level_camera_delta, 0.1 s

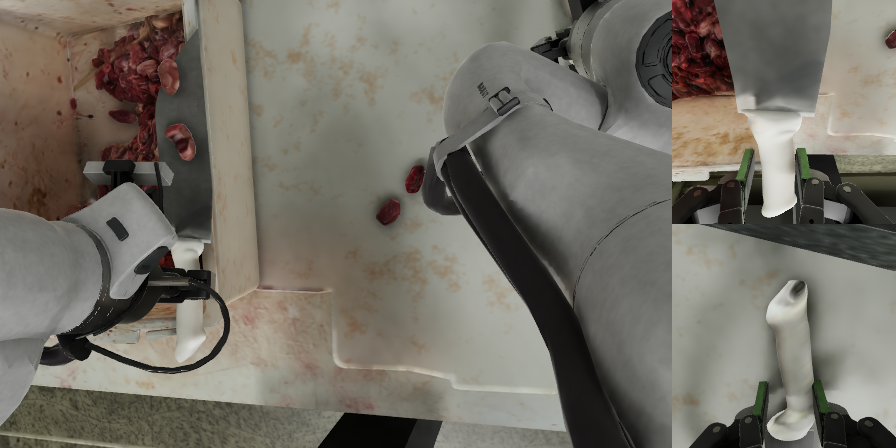R 60 822 169, -13 96 26, 95 5 31, 42. L -355 632 -118, -3 98 -19, 100 3 2, 41. Camera 841, -28 96 -7, 96 28 0

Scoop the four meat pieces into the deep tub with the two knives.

R502496502485502497461 L456492516493501494460
